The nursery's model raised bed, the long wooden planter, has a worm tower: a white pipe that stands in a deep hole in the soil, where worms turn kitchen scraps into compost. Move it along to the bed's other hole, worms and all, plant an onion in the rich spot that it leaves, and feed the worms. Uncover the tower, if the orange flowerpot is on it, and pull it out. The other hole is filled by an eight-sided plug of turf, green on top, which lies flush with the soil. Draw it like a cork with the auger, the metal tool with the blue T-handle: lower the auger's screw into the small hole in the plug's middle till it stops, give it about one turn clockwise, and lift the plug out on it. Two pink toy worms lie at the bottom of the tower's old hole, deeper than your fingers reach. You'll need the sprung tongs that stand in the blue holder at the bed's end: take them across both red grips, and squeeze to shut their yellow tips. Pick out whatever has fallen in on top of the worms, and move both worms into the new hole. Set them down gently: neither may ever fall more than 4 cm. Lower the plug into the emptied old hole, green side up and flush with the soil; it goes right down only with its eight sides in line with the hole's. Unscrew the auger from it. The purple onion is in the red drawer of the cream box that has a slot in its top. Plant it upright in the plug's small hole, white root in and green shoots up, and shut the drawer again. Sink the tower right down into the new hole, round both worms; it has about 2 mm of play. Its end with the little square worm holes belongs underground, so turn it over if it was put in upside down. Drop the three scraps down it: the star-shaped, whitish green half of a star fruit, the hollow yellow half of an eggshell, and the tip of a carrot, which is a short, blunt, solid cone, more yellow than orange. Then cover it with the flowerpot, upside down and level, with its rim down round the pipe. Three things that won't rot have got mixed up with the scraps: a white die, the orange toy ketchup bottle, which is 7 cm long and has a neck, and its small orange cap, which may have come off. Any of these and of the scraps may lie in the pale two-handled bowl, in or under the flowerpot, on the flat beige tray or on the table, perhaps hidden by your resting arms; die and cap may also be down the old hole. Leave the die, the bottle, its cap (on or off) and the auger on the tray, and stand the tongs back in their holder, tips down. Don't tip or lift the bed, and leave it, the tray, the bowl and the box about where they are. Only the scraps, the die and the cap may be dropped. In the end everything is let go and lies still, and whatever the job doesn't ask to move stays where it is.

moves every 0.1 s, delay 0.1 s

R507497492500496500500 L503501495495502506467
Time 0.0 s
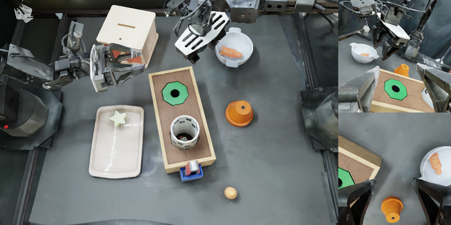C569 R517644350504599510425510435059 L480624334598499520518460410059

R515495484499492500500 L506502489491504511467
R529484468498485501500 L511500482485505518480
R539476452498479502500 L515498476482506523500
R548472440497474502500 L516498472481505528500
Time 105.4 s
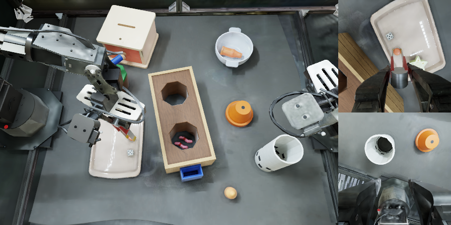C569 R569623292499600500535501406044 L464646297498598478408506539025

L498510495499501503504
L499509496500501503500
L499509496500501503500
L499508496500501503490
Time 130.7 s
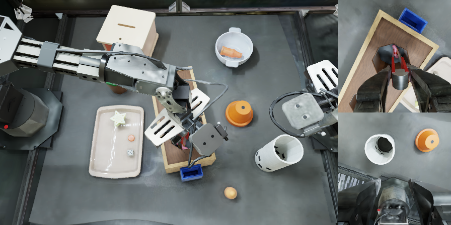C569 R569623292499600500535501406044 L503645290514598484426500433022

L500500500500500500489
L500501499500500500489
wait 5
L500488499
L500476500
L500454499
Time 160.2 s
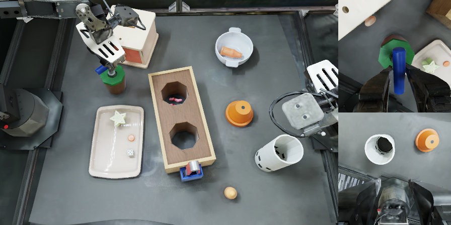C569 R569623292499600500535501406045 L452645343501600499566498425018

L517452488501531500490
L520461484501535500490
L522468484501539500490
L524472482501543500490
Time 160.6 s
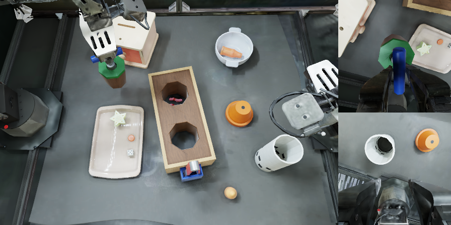C569 R569623292499600500535501406045 L457629338502600499532499405018

L526481481501545501490
L527488480501545501490
L527496479502545501490
L527501479502545501490
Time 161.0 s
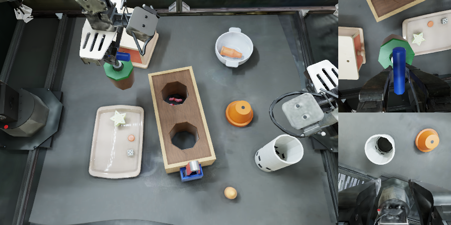C569 R569623292499600500535501406045 L464620331504600500475501403018

L528504478502546501490
L529505478502546501490
L529506479502546501490
L529506478502546501490
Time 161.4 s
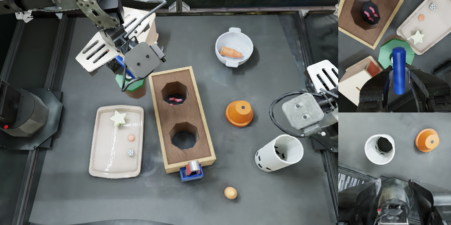C569 R569623292499600500535501406045 L472620322505600500425504434018

L529505478502545500490
L529506477502545500490
L529506476503545500490
L529506476503545500490
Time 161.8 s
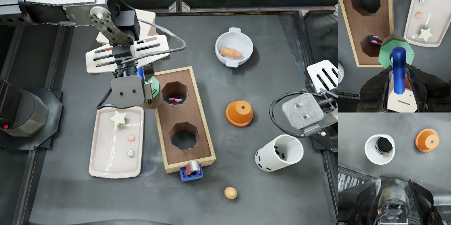C569 R569623292499600500535501406045 L480619314507600500401507488018

L529506475503545500490
L530506476503545500490
L529506476503545500490
L529506476503545500490
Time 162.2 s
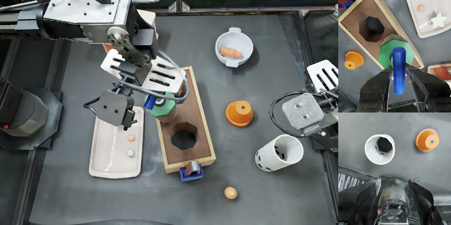C569 R569623292499600500535501406045 L489619305509600499412508546018

L528506476503543500490
L527506476503542500490
L520511482503530500490
L514515489502518501490
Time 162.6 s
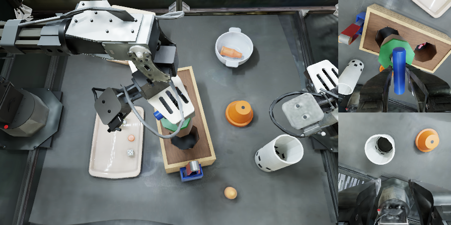C569 R569623292499600500535501406045 L497619297510600499449506586018

L509513496501508501490
L506509497501503501490
L505507499
L504507500
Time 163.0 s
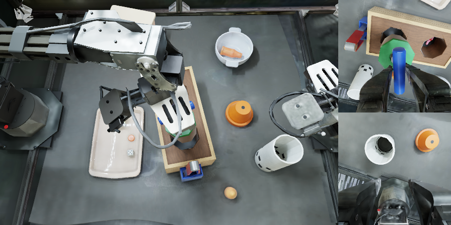C569 R569623292499600500535501406045 L499621295510599499459505591018

L504506499
L504507500
L503507500
L504506500
L504506500
L503507500
L503506500
L504507500
L503507500
L503507500
L503506500
L503507500
L503506500
L503507500
L506507499500498503490
L508506498500497504490
L507506498500497503490
L505506499
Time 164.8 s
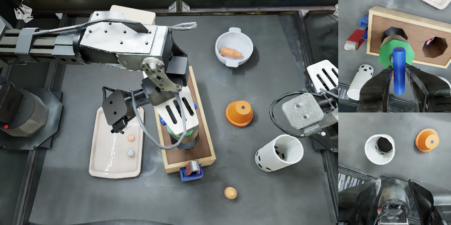C569 R569623292499600500535501406045 L500621295509600498458505591018

L503513500
L503520500
L502521499
L501516500
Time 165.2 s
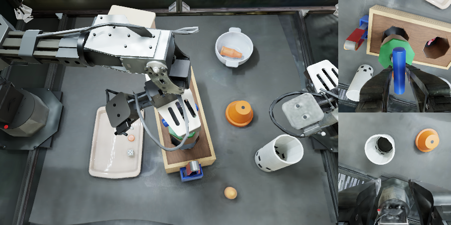C569 R569623292499600500535501406045 L501624295509600498458505591018

L499511500
L497510501
L497508501
L496505500
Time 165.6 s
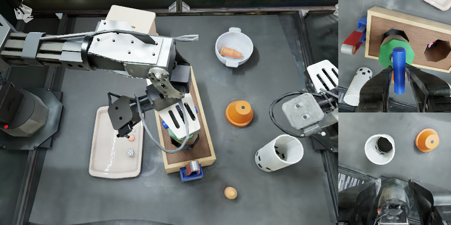C569 R569623292499600500535501406045 L500627295508600498458505591018

L499504499500499502490
L502505500501499503490
L505506499501499506490
L510510499502499508490
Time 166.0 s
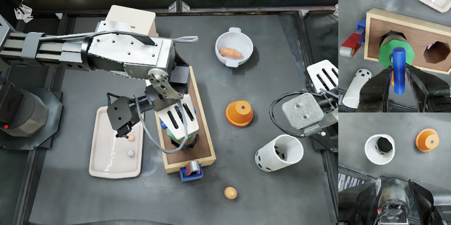C569 R569623292499600500535501406045 L500627295506600499458504591018

L511513498502499509490
L511514499502499509490
L508512500501499507490
L505508499501499504490
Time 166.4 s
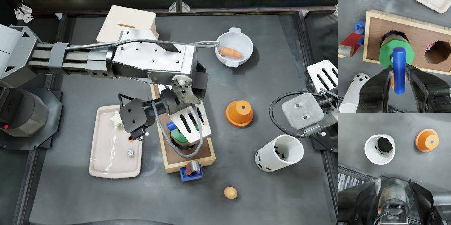C569 R569623292499600500535501406045 L503629294498600500458499591018

L503505499
L502505500
L502506500
L502506500
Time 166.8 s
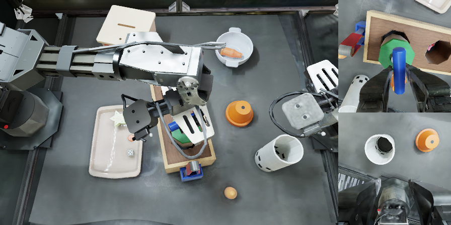C569 R569623292499600500535501406045 L503630294496600500458498591018

L502506500
L501506500
L502506501
L502506500
L502506501
L502507501
L502507501
L501507500
L502506500
L502505500
L501504501
L501503500
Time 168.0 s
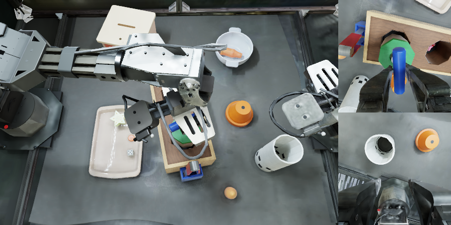C569 R569623292499600500535501406045 L504630294496600500458498591018

L501504500
L501503500
L501503501
L501504501
L501504500
L501504501
L500504500
L501504500
L501504500
L501504501
L501512501
L500521500
L500531500
L499536501
L499533501
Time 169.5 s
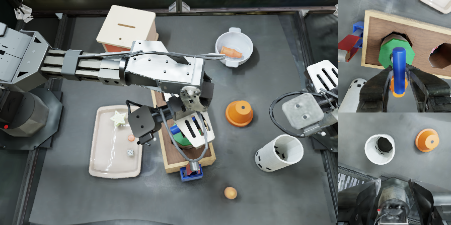C569 R569623292499600500535501406045 L504637294495600500457498590018

L499529501
L499523501
L499518501
L500511501
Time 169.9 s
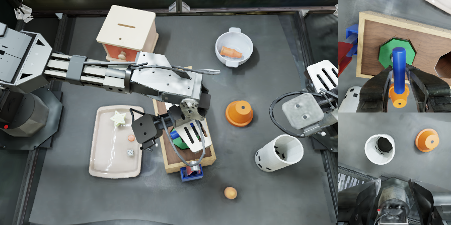C569 R569623292499600500535501406045 L504646294495600501457497590018

L499508501
L499507501
L499507501
L499506501
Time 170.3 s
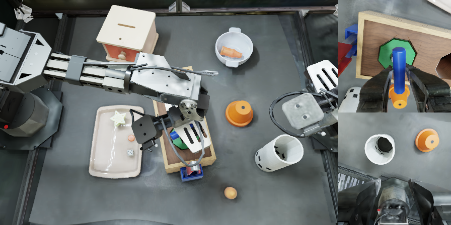C569 R569623292499600500535501406045 L504646294496600500457498590018

L499506501
L500506501
L499506501
L499507501
L499507500
L499507501
L499506501
L499507501
L499506501501489501490
L499505500501478501490
L499505500501462501490
L498504500501450501490
L498503501501444501490
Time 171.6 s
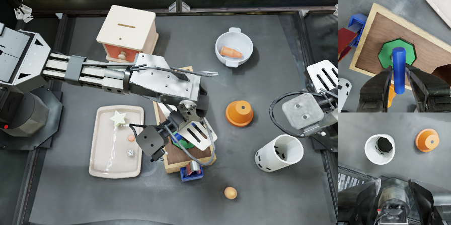C569 R569623292499600500535501406045 L504646293496600500429498570018

L497503500501443501490
L498502500500443501490
L498502500500444501490
L498502500500444501490
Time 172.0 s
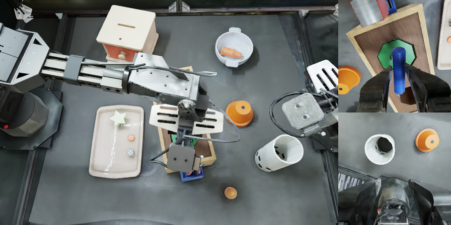C569 R569623292499600500535501406045 L504646293498600498400499503018

L498502500500443502490
L498503501500443502490
L499501501500443501490
L499502501500443501490
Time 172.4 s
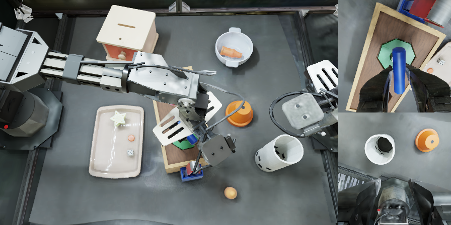C569 R569623292499600500535501406045 L504646293501600497424498435018

L499502500500443501490
L499503500500443502490
L499502501500443501490
L499502501500443501490
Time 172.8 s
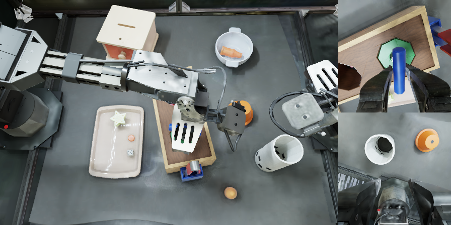C569 R569623292499600500535501406045 L504645294503600497489498401018

L499502500500444501490
L499503501500444501490
L499502500500443501490
L499502500500443501490
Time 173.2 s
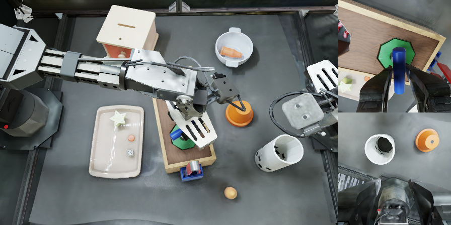C569 R569623292499600500535501406045 L504645294504600499560497420018

L499502501501443501490
L499503501501444502490
L499502501501444502490
L499502500501444501490
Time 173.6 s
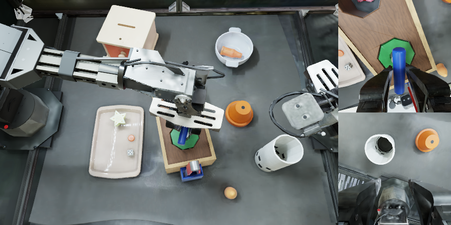C569 R569623292499600500535501406045 L504645295504600501598497482018

L499503501501444502490
L499502499501444502490
L499502500501443501490
L499502499501444501490
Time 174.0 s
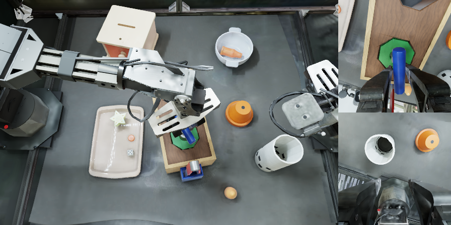C569 R569623292499600500535501406045 L504645295502600502584498554018

L499502500501444502490
L500501500501454501490
L499502500501465502490
L500499500501481502490
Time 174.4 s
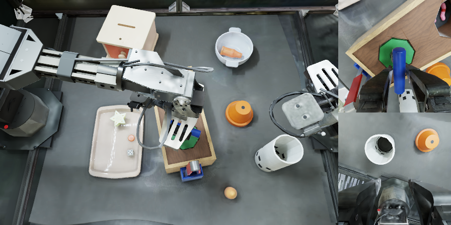C569 R569623292499600500535501406045 L503644294500600502533498594018

L500496501501493501490
L500489500
L500483500
L501477500
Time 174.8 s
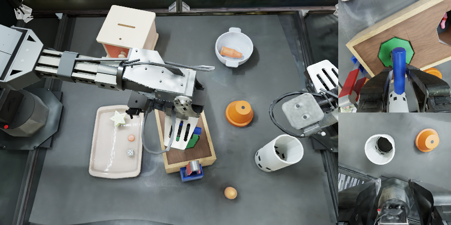C569 R569623292499600500535501406045 L503642294499600502523498597018

L501475501
L500476500
L500478501
L501484500
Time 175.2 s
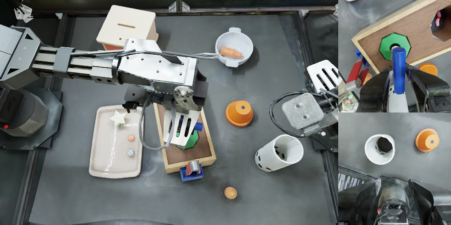C569 R569623292499600500535501406045 L503634294499600502523498597018

L500488500
L500495500
hold
hold
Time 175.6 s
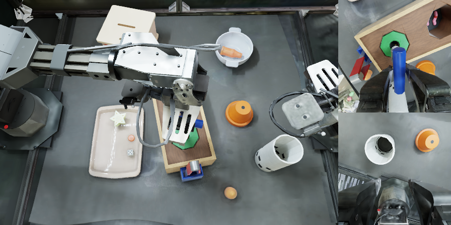C569 R569623292499600500535501406045 L503631294499600502523498597018

hold
hold
hold
hold
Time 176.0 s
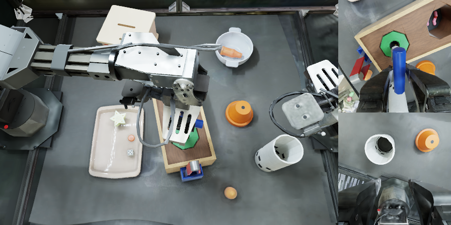C569 R569623292499600500535501406045 L503631294499600503523498597018

hold
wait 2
L494498498503505503490
L487494497506510506490
L472489494511519512490
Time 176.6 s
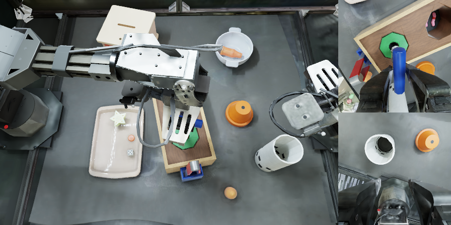C569 R569623292499600500535501406045 L502630295497600505525496597018

L461487493516526517490
L453483491519530521490
L450480492520531523490
L448480493521531524490
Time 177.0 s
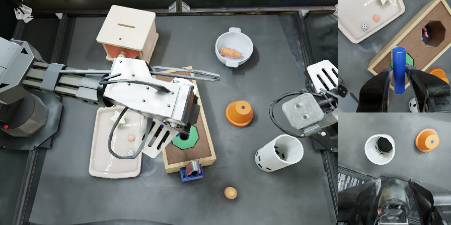C569 R569623292499600500535501406045 L489626292481594528556487582018

L447482495521531525490
L449485497521532524490
L452490497520532523490
L457502498519533522490
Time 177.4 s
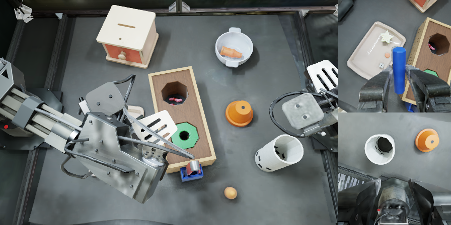C569 R569623292499600500535501406045 L472622289473576559587493549018

L460510499519534521490
L466525500517536520490
L471536500515537519490
L476551501513536519490
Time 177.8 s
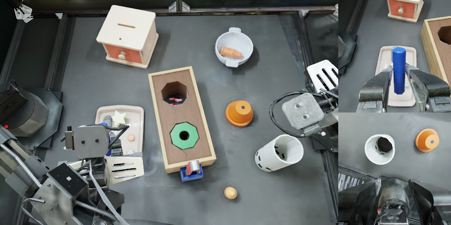C569 R569623292499600500535501406045 L459629287487555583599512508018

L480560502512534518490
L483563503510533517490
L486564503510532517490
L490554503508522512490
